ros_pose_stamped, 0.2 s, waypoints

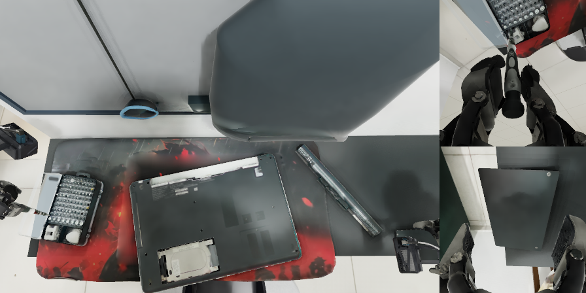R 192 -460 34, -2 -1 -100, 100 2 -2, 91. L 264 398 198, -7 -4 -100, -55 -83 8, 16. Camera 187 9 760, 33 1 -94, 0 -100 -1
right_pose: {position: {x: 0.1921, y: -0.4602, z: 0.0344}, orientation: {x: -0.700, y: -0.714, z: 0.011, w: 0.001}}
right_gripper: {position: 0.0913}
left_pose: {position: {x: 0.2639, y: 0.3984, z: 0.1982}, orientation: {x: 0.957, y: -0.287, z: -0.028, w: 0.032}}
left_gripper: {position: 0.0160}

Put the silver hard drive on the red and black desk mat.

right_pose: {position: {x: 0.1995, y: -0.4214, z: 0.0558}, orientation: {x: -0.716, y: -0.699, z: 0.006, w: 0.000}}
right_gripper: {position: 0.0919}
left_pose: {position: {x: 0.2639, y: 0.3987, z: 0.1982}, orientation: {x: 0.957, y: -0.288, z: -0.029, w: 0.032}}
left_gripper: {position: 0.0000}
